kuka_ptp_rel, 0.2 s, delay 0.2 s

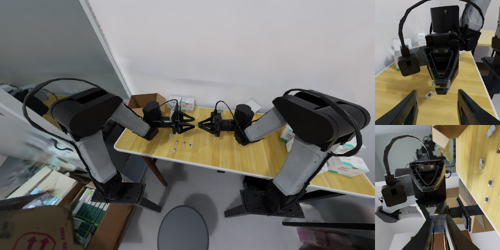R joints 21 107 32 68 -67 89, 280 -37 135, 4 100 -5, -10 -4 -99, 15. L joints -26 107 36 67 62 2, 284 7 145, 4 -100 -3, -100 -4 4, 47. Camera -83 -11 553, 65 7 -76, 7 -100 -4

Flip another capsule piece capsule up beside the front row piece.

R: PTP_REL {A1 -0.03, A2 -0.38, A3 0.00, A4 -0.89, A5 0.11, A6 -0.26}
R: GRIP(7.3)
L: PTP_REL {A1 -0.04, A2 -0.02, A3 -0.12, A4 0.21, A5 -0.19, A6 -0.14}
L: GRIP(47.8)
